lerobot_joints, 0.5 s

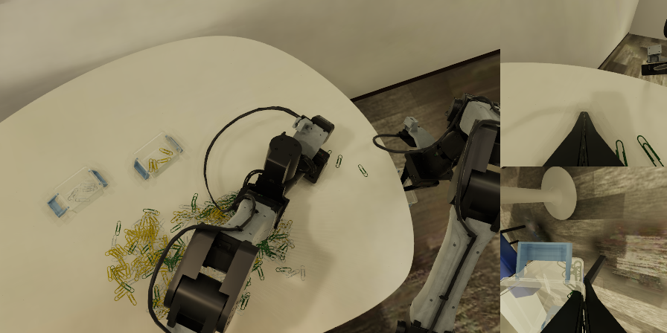R joints -39 138 89 -62 -22 -38, 306 -395 -67, -1 50 -87, -9 -86 -50, 2. L joints -45 146 92 31 11 4, 440 -255 12, 51 -78 -37, -84 -55 1, 0. Camera 16 50 1100, 35 -13 -93, -35 -94 0
{"right_j1.pos": -38.8, "right_j2.pos": 137.6, "right_j3.pos": 89.2, "right_j4.pos": -62.1, "right_j5.pos": -22.4, "right_j6.pos": -37.9, "right_grip.pos": 2, "left_j1.pos": -44.9, "left_j2.pos": 145.6, "left_j3.pos": 92.3, "left_j4.pos": 31.4, "left_j5.pos": 11.2, "left_j6.pos": 3.9, "left_grip.pos": 0}

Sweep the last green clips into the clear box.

{"right_j1.pos": -38.8, "right_j2.pos": 137.9, "right_j3.pos": 89.7, "right_j4.pos": -62.1, "right_j5.pos": -22.3, "right_j6.pos": -37.9, "right_grip.pos": 0, "left_j1.pos": -50.8, "left_j2.pos": 149.4, "left_j3.pos": 92.8, "left_j4.pos": 30.4, "left_j5.pos": 2.4, "left_j6.pos": 1.1, "left_grip.pos": 0}
